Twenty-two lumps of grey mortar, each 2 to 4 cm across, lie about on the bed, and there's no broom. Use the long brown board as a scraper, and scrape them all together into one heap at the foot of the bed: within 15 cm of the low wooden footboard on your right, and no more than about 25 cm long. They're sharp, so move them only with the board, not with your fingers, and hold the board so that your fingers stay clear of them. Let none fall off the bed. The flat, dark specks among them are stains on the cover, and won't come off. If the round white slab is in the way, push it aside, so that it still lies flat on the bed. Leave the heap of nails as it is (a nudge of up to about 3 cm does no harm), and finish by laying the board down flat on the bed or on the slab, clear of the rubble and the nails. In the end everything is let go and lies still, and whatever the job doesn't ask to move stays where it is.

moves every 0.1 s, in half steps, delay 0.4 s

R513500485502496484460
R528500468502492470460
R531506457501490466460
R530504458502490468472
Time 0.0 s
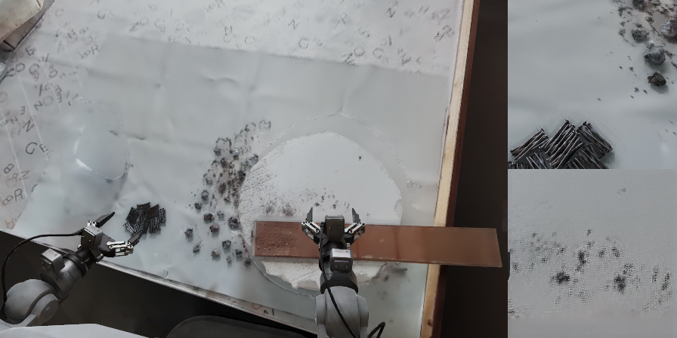C567 R515734314506558581600498494101e510680160 L379734311539558572588499453101e323642185

R530504458501490466484
R531506457502490465493
R530504458502488465500
R531510454501490466500
R534508457501490466500
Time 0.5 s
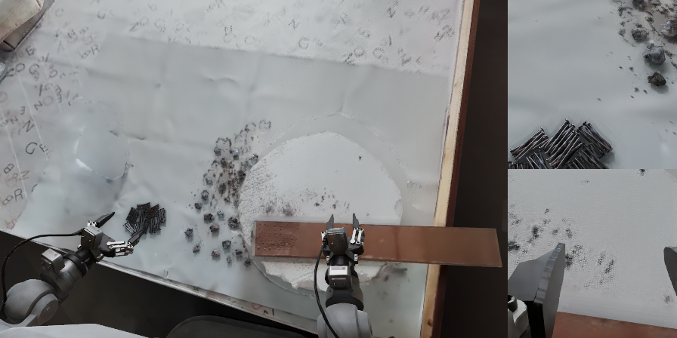C567 R522733307515553584596472500050e516674154 L379734311539558572588499453101e323642185

R532510456501490466500
R534508457501490466500
R532508456501490466500
R534508457501490466500
R535508456501492466500
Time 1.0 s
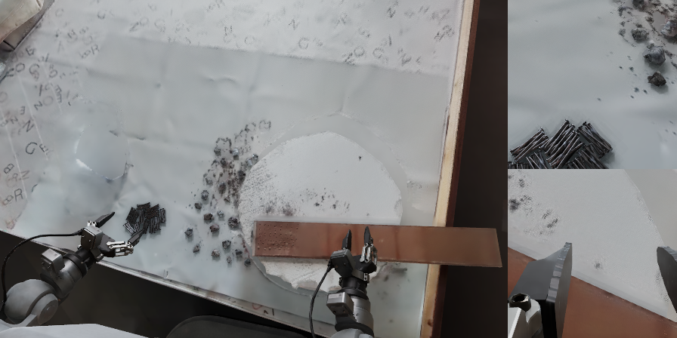C567 R530733297523544587582443507046e523665147 L379734311539558572588499453101e323642185

R537508457501492466500
R534508457501490466500
R534514460502490465500
R532524461502490465500
R529540464500490465500
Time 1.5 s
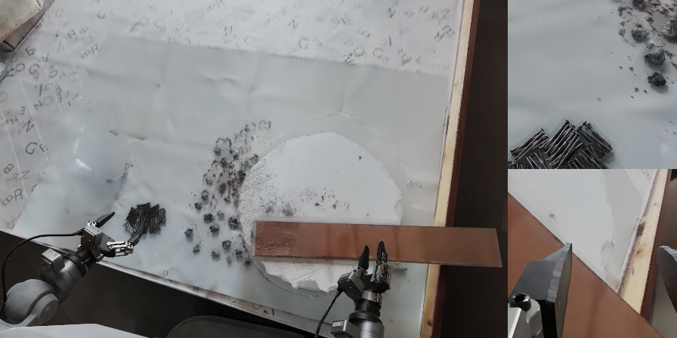C567 R538733288527533590560421511046e528657144 L379734311539558572588499453101e323642185

R526546470500490465500
R522546474501492469500
R519544477501494475500
R518538481501496480500
R512522489500498489500
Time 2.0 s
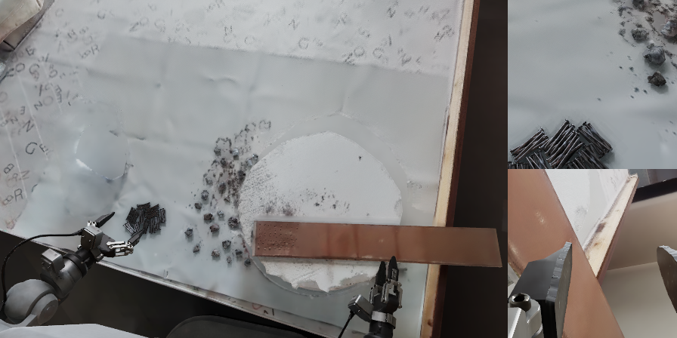C567 R545737279527521594530406513046e530655144 L379734311539558572588499453101e323642185

R507518490500498489500
R506516492500496489500
R507520490499498490500
R506516492500498489500
R506514492502498490500
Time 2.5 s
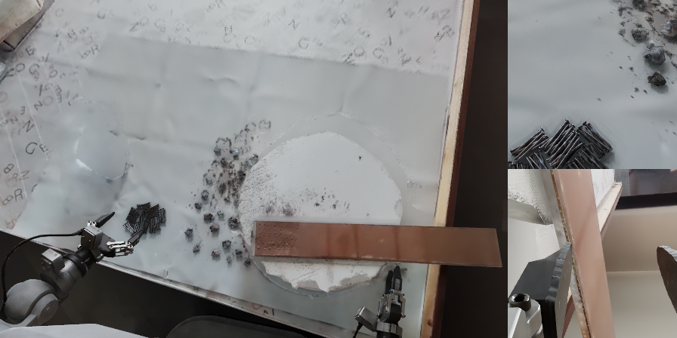C567 R549745275526515595512401512046e530660147 L379734311539558572588499453101e323642185

R506516492500498492500
R507514493500498492500
R504508496
R500506497
hold
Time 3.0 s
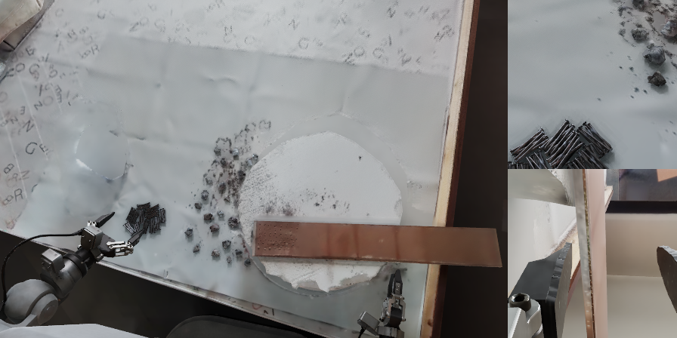C567 R550748273525512596502401512046e530662149 L379734311539558572588499453101e323642185

hold
hold
hold
R512502524
R525504547
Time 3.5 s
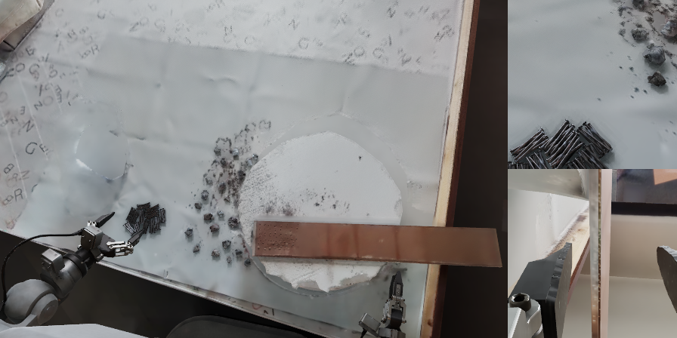C567 R551749273525511596499401512046e530664151 L379734311539558572588499453101e323642185

R524500540
R517502533
R512508533
R512502539
R508502523
R507504516
R507506516
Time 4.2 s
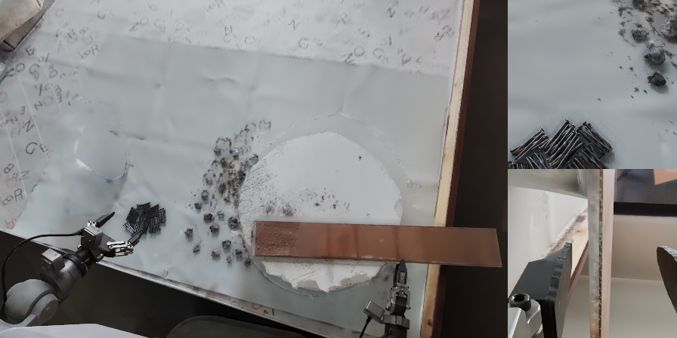C567 R555750281525511596499401512046e531667155 L379734311539558572588499453101e323642185

R507502519
R504502516
R502504514
R505504514
R505504514
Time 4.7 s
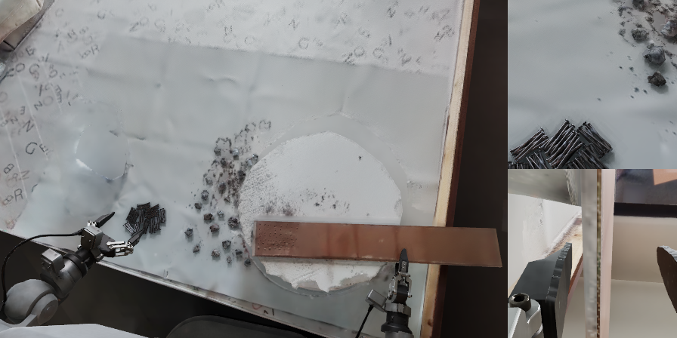C567 R557751287525511596499401511046e532669158 L379734311539558572588499453101e323642185

R503502509
R500502503
hold
hold
hold
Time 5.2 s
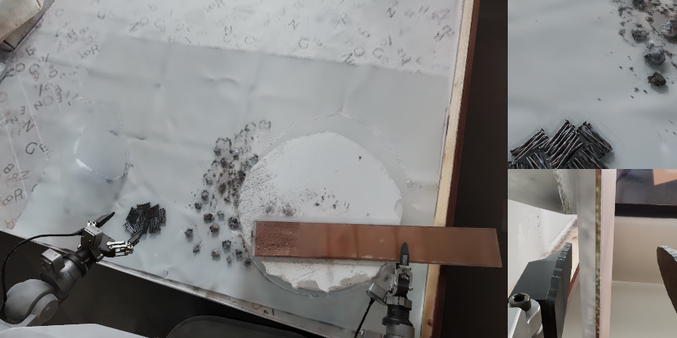C567 R558751290525511596499401511046e532671161 L379734311539558572588499453101e323642185

R500502500499500501460
R500502500500500500460
R499498501500500500465
R499498501500500500484
R500500500500500500491
R501500499500500500491
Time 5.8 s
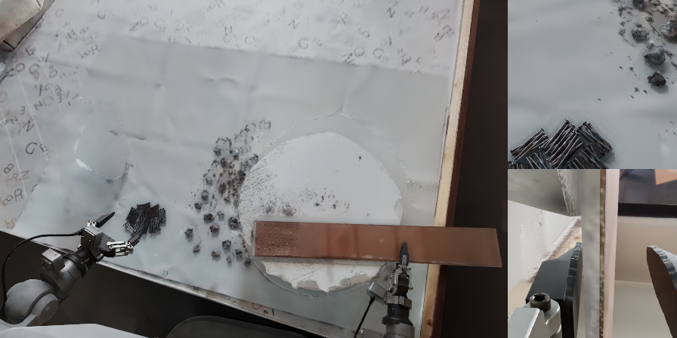C567 R558752290525511596499401512026e532671161 L379734311539558572588499453101e323642185

R501500499500500500491
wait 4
R491468484494500500491
R481436468490502501491
R460438463480504505491
R443458469470508509491
R436464470467508512491
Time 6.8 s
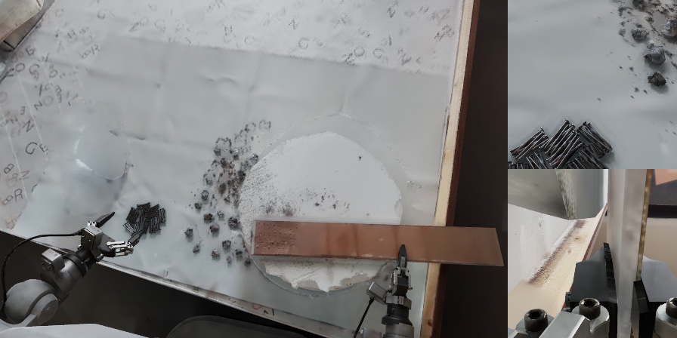C567 R558751290525512596499401513010e533669159 L379734311539558572588499453101e323642185

R436462473469506510491
R437462474467506509491
R436466473467508509491
R436464475469508510491e499474484
R437466474469508510491e490490487
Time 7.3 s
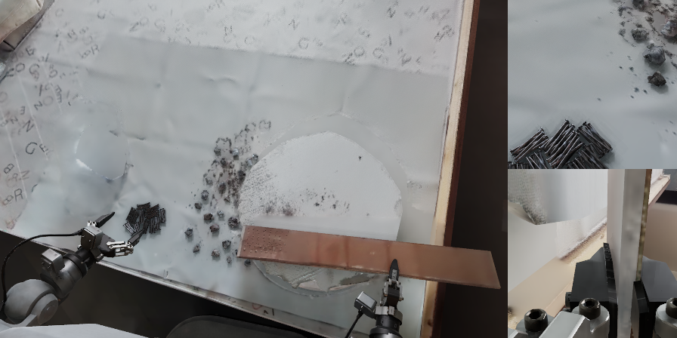C567 R549744279530538587506408539010e537652147 L379734311539558572588499453101e323642185

R441466473469508510491
R441470473469508510491
R437478471471506513491e476528498
R434484468473506518491e445544486
R461488482484506512491
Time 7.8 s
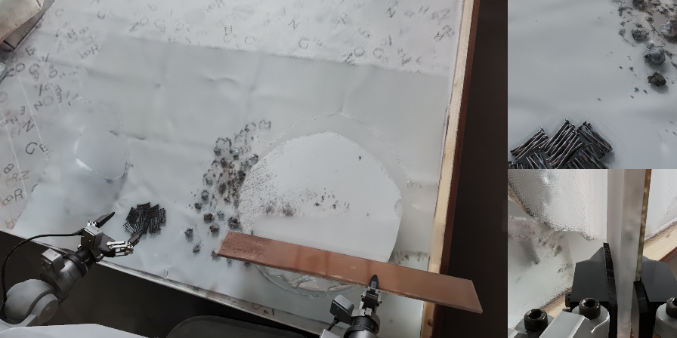C567 R535739269532567567517427566010e539644143 L379734311539558572588499453101e323642185

R465488486486506511491
R456498468477506513491e467540503
R460496480484504512491e456536497
R460496480484504512491
R454500466477506516491
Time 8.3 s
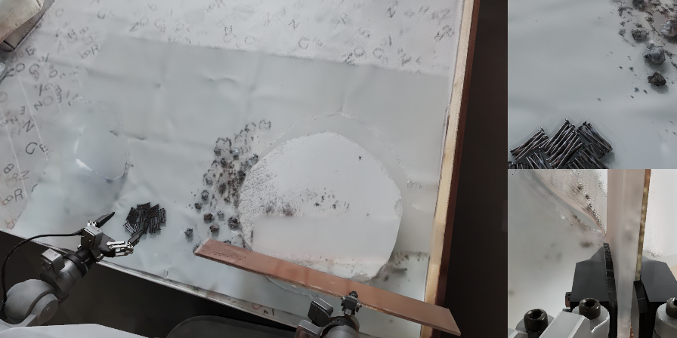C567 R522737260527585545528448581010e535649143 L379734311539558572588499453101e323642185

R461496479484504512491e462538506
R459508500494504505491e440550507
R442524505494506505491
R429532504491504508491
R433534514496502504491e423552518
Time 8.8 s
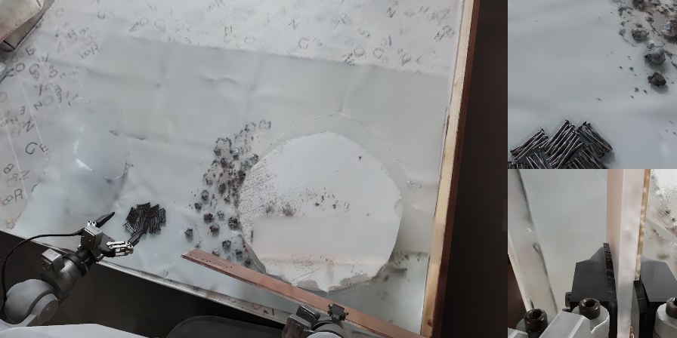C567 R512738250517595526536470588010e529658146 L379734311539558572588499453101e323642185

R434538518500504503491e406546511
R427542516
R454526513
R475520532501502499491e429530521
R488520555e411540534
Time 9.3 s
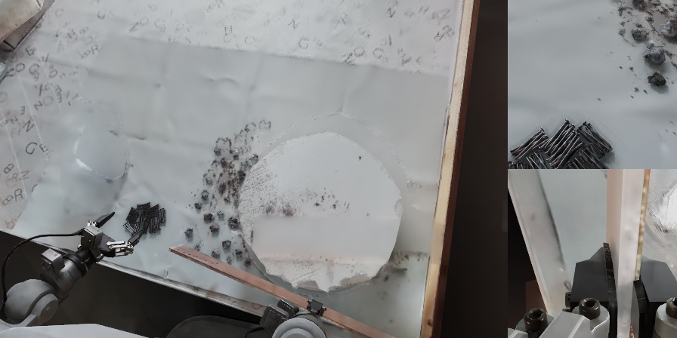C567 R499744251516597520540475588010e514670149 L379734311539558572588499453101e323642185

R498516568503504500491
R523506571504502496491
R532500575507502493491e481538556
R530500579509502492491e476534556
R522500564506502495491
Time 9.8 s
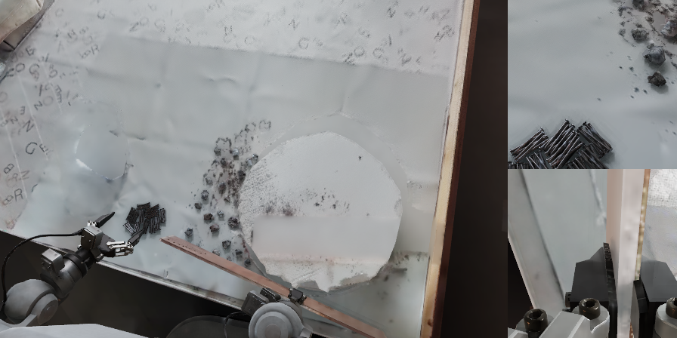C567 R490751259516597520542475587010e497678155 L379734311539558572588499453101e323642185

R524498566507500493491
R525498570509500492491
R527498579510502488491
R515498554507502493491
R513498554506500495491
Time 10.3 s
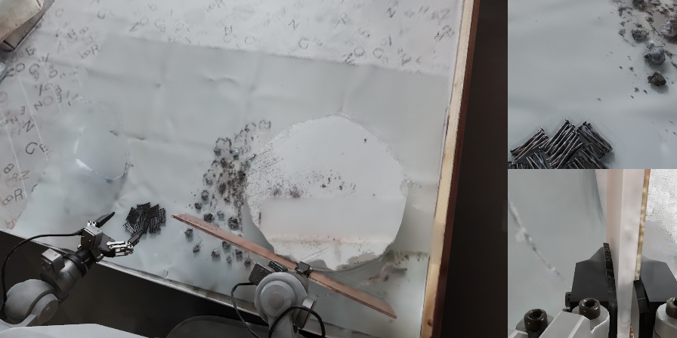C567 R497752275521595524541469586010e494686167 L379734311539558572588499453101e323642185

R518500563506500495491
R526498580509500492491
R517496556507500496491
R518496554506500497491
R519498564504500496491
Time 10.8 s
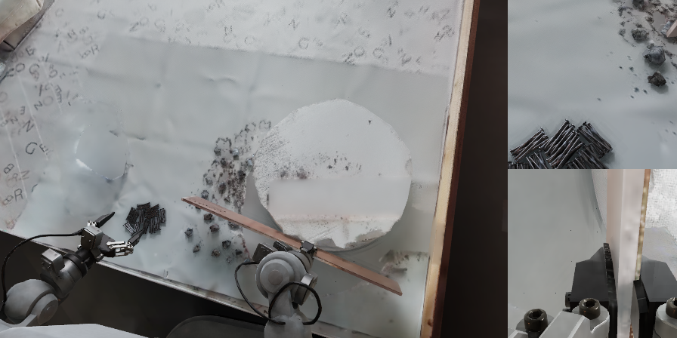C567 R502753289527592529539462584010e494691178 L379734311539558572588499453101e323642185

R529496580506502495491
R518496554
R518496554504500499491
R519498564506498497491
R529494580507500496491
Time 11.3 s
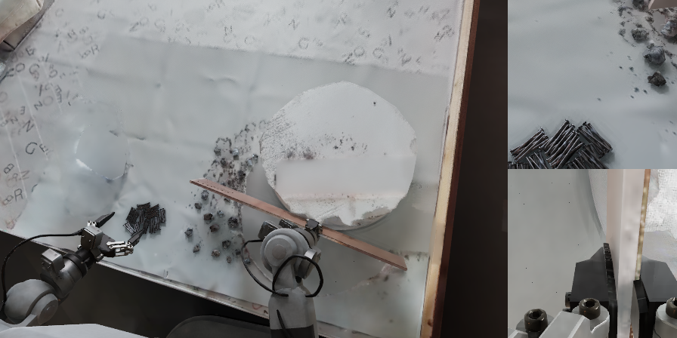C567 R507753304531589532537457582010e495694189 L379734311539558572588499453101e323642185

R518494554e521502546
R517494556504500499491e524500546
R522496564504500496491
R527494579506500495491
R515496554
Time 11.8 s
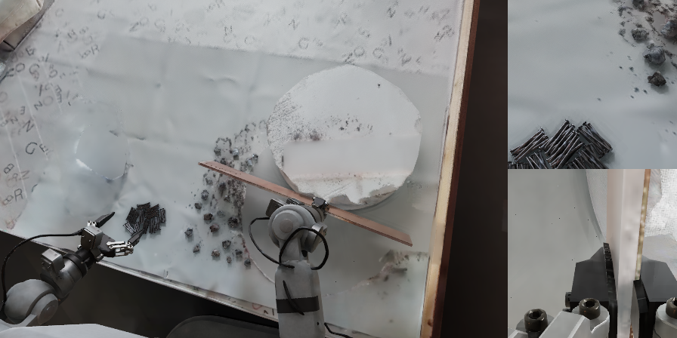C567 R512754318533588535536454581010e497696202 L379734311539558572588499453101e323642185

R515496554504500499491
R519498564506500497491e521492552
R529492580507500496491e525490562
R521492554
R517494553503500497491
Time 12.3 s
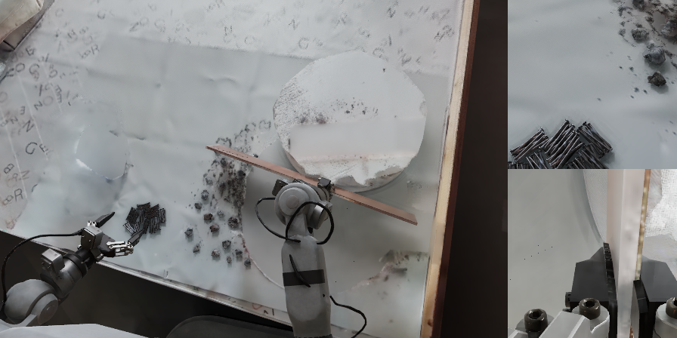C567 R517754331535586537535451580010e501695213 L379734311539558572588499453101e323642185

R519498564506500497491
R526494580507500496491
R518494554e517486544
R517494553e520484544
R522496564504498496491
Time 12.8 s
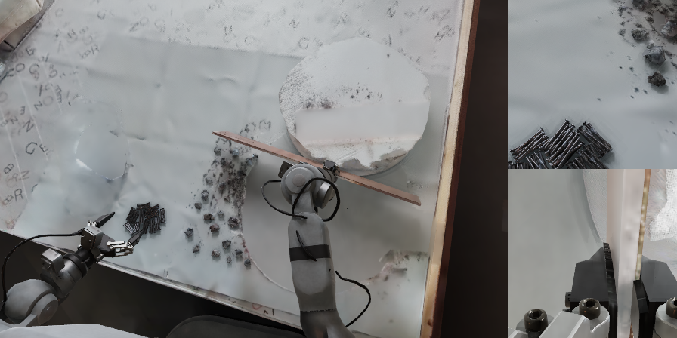C567 R522754345537584540534448578010e504694224 L379734311539558572588499453101e323642185

R526492574506500495491
R515494551
R511494544504500499491
R513496543e515482533
R512494541e516480534
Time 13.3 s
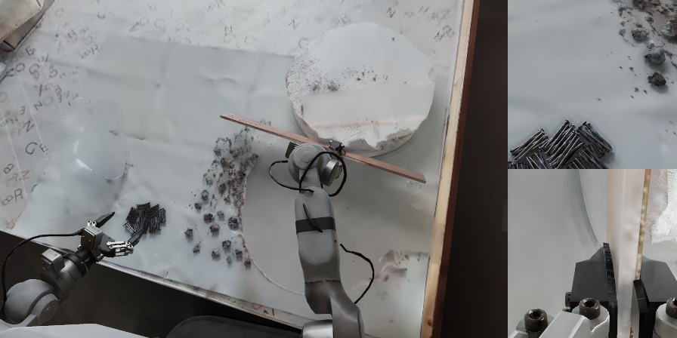C567 R527754360539582543532445577010e506690236 L379734311539558572588499453101e323642185

R515490536
R509492530503500497491
R505494526
R504494521
R504492521
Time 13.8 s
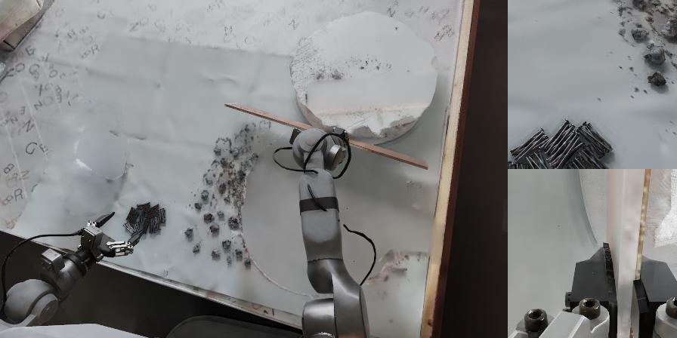C567 R531755369539581544532443576010e507686245 L379734311539558572588499453101e323642185

R505490523504500499491
R504490524e514488515
R502492517e515490510
R504490513
R501492507
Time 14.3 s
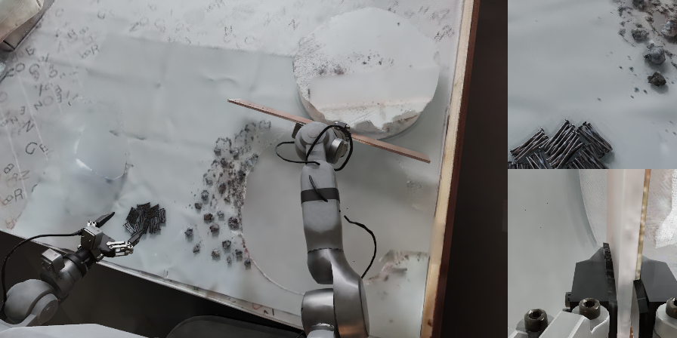C567 R532755373540580544531442575010e507684249 L379734311539558572588499453101e323642185

R501492507
R500490508
R498490507
R500492506
R498494504
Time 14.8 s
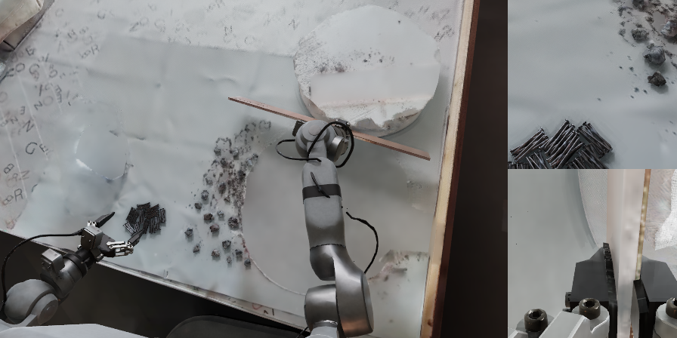C567 R533755375540580545531442575010e509683251 L379734311539558572588499453101e323642185

R500496503
R500496503
hold
hold
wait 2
R482500475500490500491
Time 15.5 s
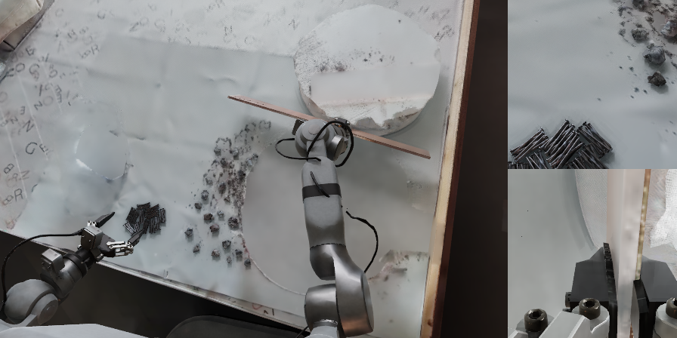C567 R533754375540579546531441575010e509683250 L379734311539558572588499453101e323642185

R465498451499478499491
R454504434497474500491
R467504454499484501491
R466500458499484501491
R458500449499478501491e534510443
R448506436496474501491e542508433
R467506457497482500491
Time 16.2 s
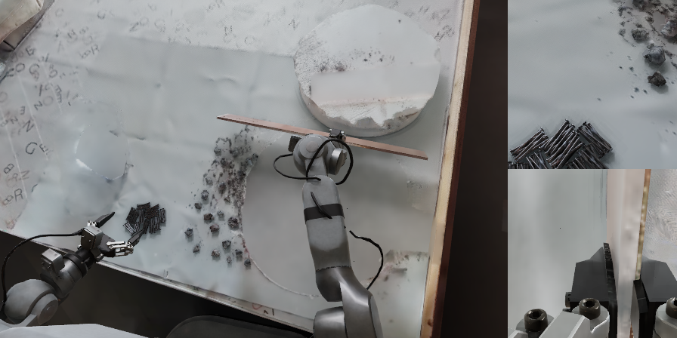C567 R527753367535579550521441578010e513687240 L379734311539558572588499453101e323642185

R456502470499482501491
R443502469499476501491
R436504461497474500491
R434506468497474500491
R430504475497472500491e523494487
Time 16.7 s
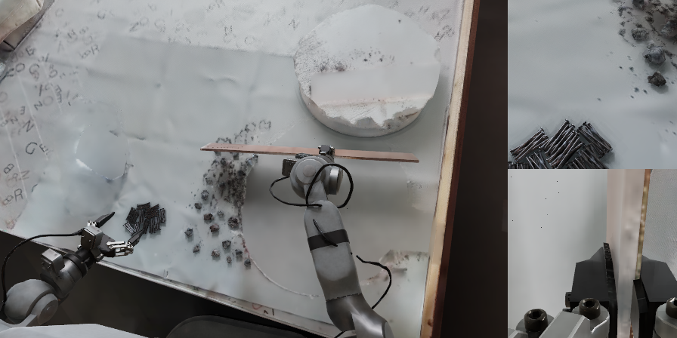C567 R518752357526580555508442581010e519689228 L379734311539558572588499453101e323642185

R431504480497474500491e523492492
R433502481497474500491
R427500481499472501491
R433502481499474501491
R433506478497474500491
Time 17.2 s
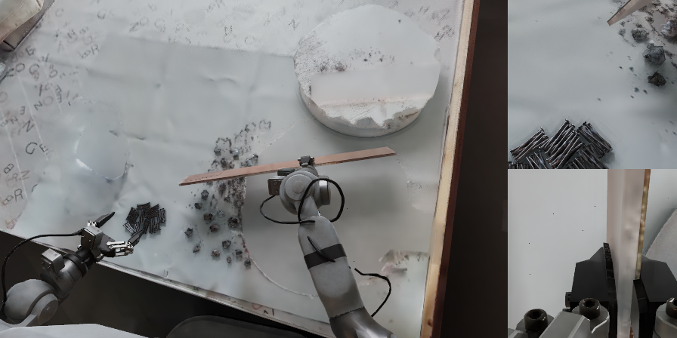C567 R502753351513580558489443581010e523689223 L379734311539558572588499453101e323642185

R429506477497472500491
R431502480497474500491
R434500482499474499491
R430502481497472500491
R430502481499474501491
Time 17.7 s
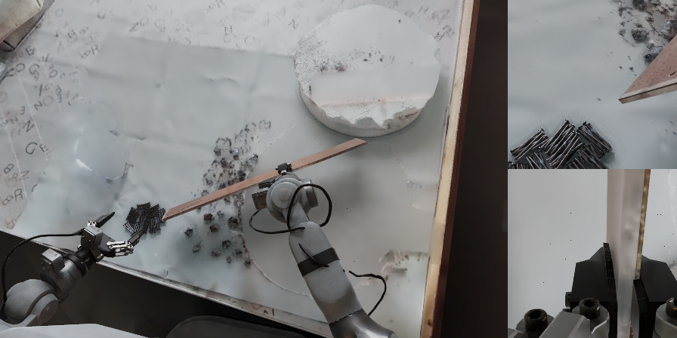C567 R485752347499581559470444577010e525688222 L379734311539558572588499453101e323642185

R431502482499476501491
R427502481497472500491e505494523
R430502481497474500491e505492526
R434504488499474499491
R430508489499474499491
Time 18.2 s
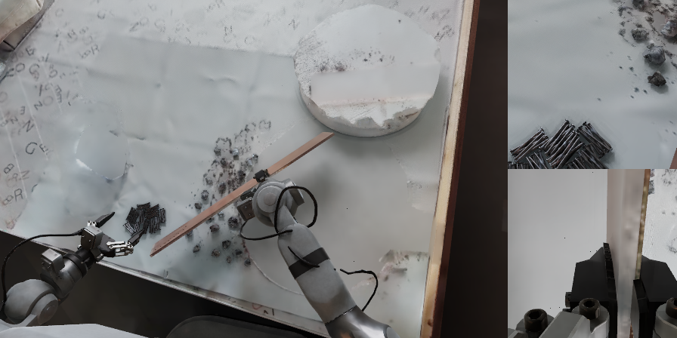C567 R468752343485581556452444568010e525688225 L379734311539558572588499453101e323642185

R424508492497474500491
R426510498497476500491
R429512504497476500491
R426512503499476499491e483486552
R455510501499484499491e493486539
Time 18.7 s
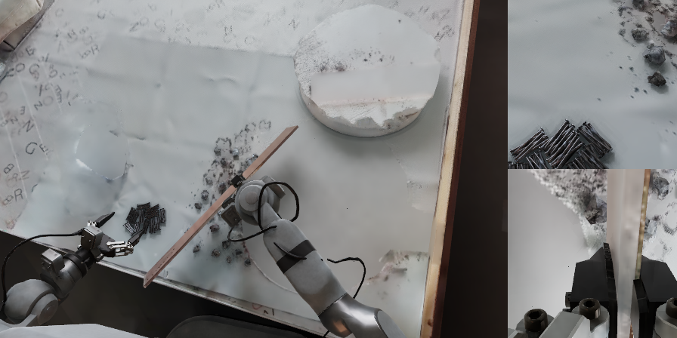C567 R450752340473582551437445555010e524686231 L379734311539558572588499453101e323642185

R455512501499484499491
R442516503497480500491
R423512503497476500491
R455510504499484499491e486482543
R457512504499484499491e486478546
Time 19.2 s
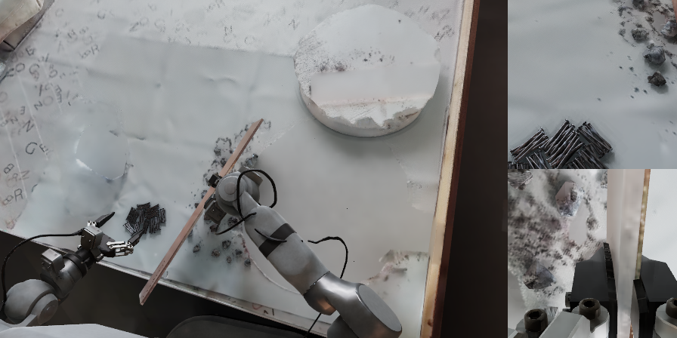C567 R434753341464582544427446542010e519684242 L379734311539558572588499453101e323642185

R447518506497480497491
R435516504499478499491
R455512501499486499491
R487530501497494497491e491484525
R499540499e498486521
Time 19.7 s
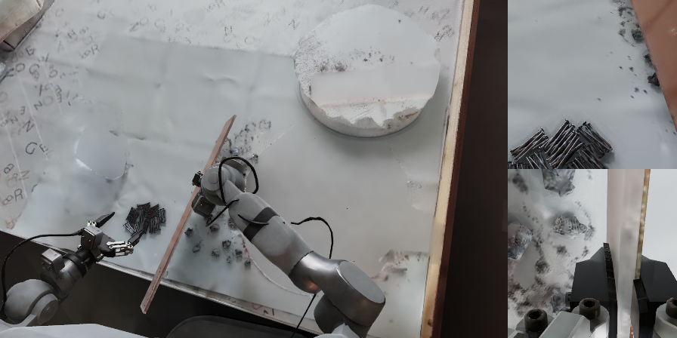C567 R419755342457582537421446529010e513681252 L379734311539558572588499453101e323642185

R503542497
R500530494
R499522496
R499522496
R500524494e501492510
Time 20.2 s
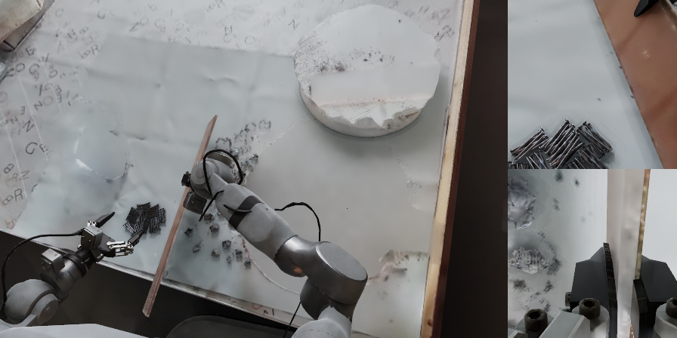C567 R411760343454583533418446521010e508677259 L379734311539558572588499453101e323642185

R500522494e502490514
R504520499
R507522499
R502516496
R500510494
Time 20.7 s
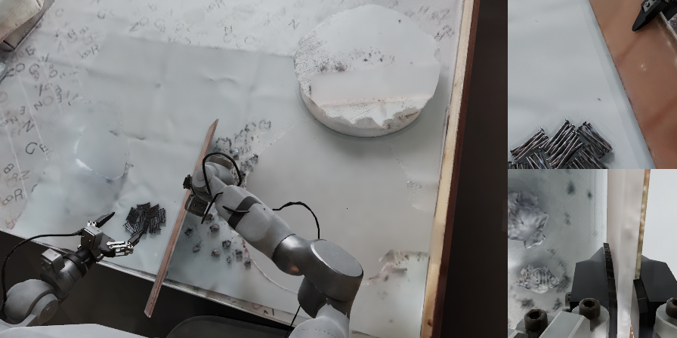C567 R410765342454583533418446521010e507677260 L379734311539558572588499453101e323642185

R500508494
R502508496
R502508496
R500508494
R500506494
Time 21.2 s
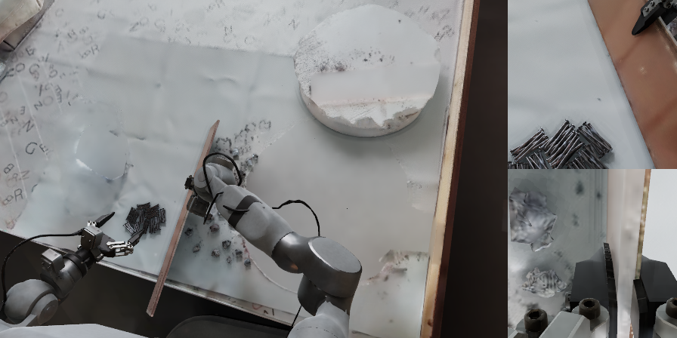C567 R411767343454583533418446521010e506676261 L379734311539558572588499453101e323642185

R502506496
R502504496
R502504496
R502504496
R502504496
R502504496
R502504496
R502504496
R502504496
R502504496
R502502496
R502500496
R506500495499498499491
R511500495499498496491
R523498492498500489491
R534498493495500483491e512482519
R557496490494498476491e518474525
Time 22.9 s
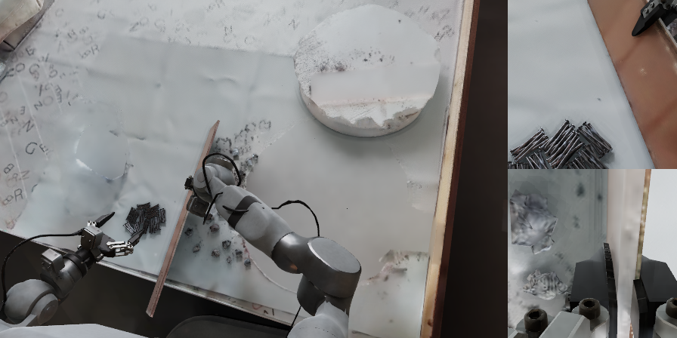C567 R411767343455583533418447522010e506676261 L379734311539558572588499453101e323642185

R578496490492496469491
R587496490494496473491
R587498490496496479491
R564498495499498487491
R561500495499496493491
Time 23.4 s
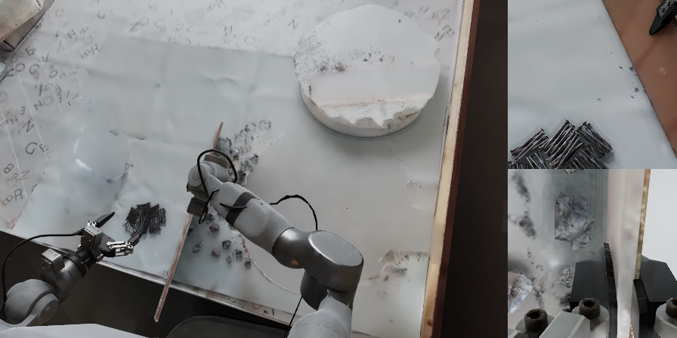C567 R417766339465590528412459522010e508673264 L379734311539558572588499453101e323642185

R572500492499496496491
R571500494
R572500495502498496491e555480492
R578500492500496497491e560476490
R572500495500496497491
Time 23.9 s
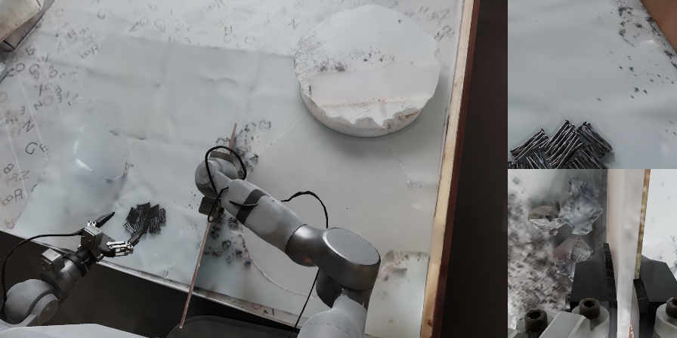C567 R432766336475594524407470520010e516671264 L379734311539558572588499453101e323642185

R575500495
R578500492500498497491
R574500497
R574500497
R500500500500500500491
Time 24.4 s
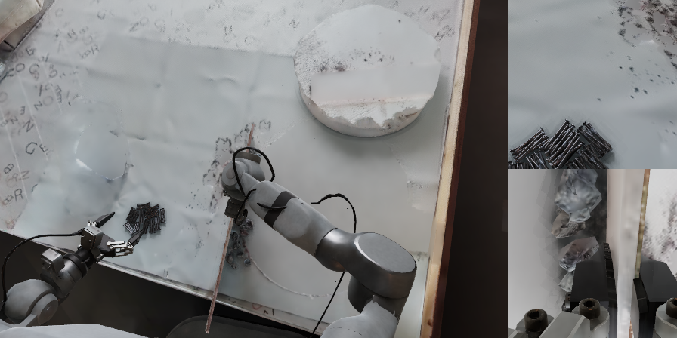C567 R448766333475594523406470517010e528667261 L379734311539558572588499453101e323642185

R500500500
R479498504
R474500505
R464500509
R454500513
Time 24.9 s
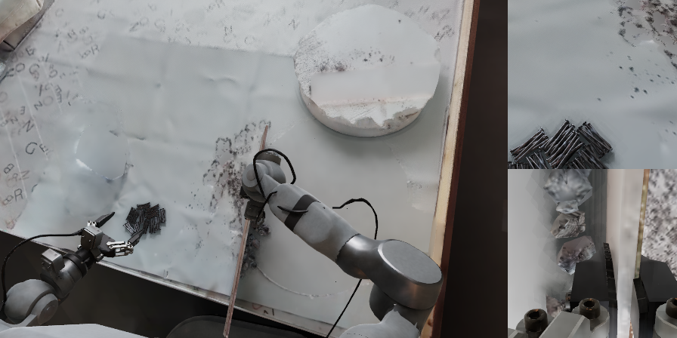C567 R458766331475594522406471516010e536665257 L379734311539558572588499453101e323642185

R460496510
R436496522503502506491
R434496524503502506491
R426496526504502507491
R434494521504502507491e465506522
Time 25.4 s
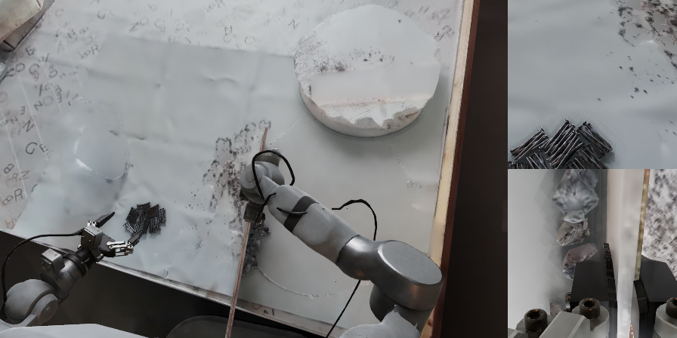C567 R458766329476595521405473515010e535666257 L379734311539558572588499453101e323642185

R503498506
R512496510
R502492511
R501492510
R500492508
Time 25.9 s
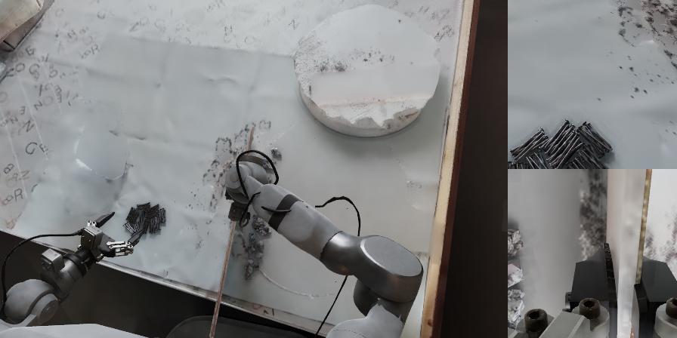C567 R448766331474594522406470516010e530668260 L379734311539558572588499453101e323642185

R498494507
R498496504
R500496503
hold
hold
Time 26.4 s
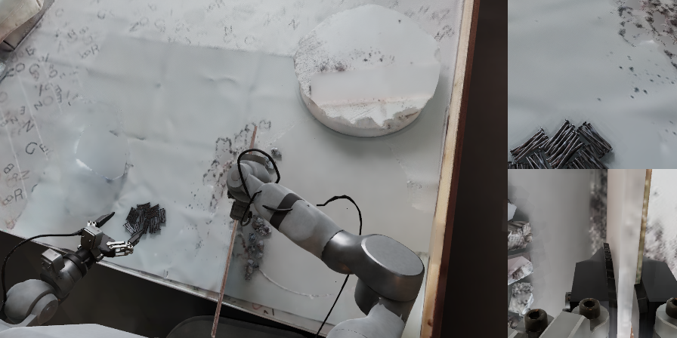C567 R449766332475594523406471516010e530667260 L379734311539558572588499453101e323642185

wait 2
R505494511
R512488522
R515488527500502497491
R511492520
R507500513
R510508510
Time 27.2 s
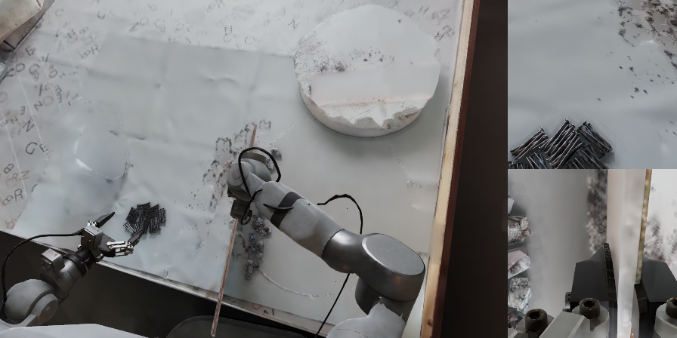C567 R450765333474594523406470516010e530666260 L379734311539558572588499453101e323642185

R510510510e501488513
R508512509e500486514
R510514507
R507512502
R503508500
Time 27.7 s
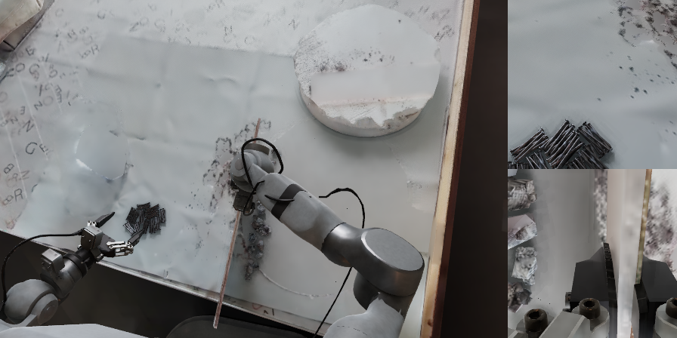C567 R452764337475594523406471517010e530665262 L379734311539558572588499453101e323642185

R499504499
R500504497
R500504497
R500504497
hold
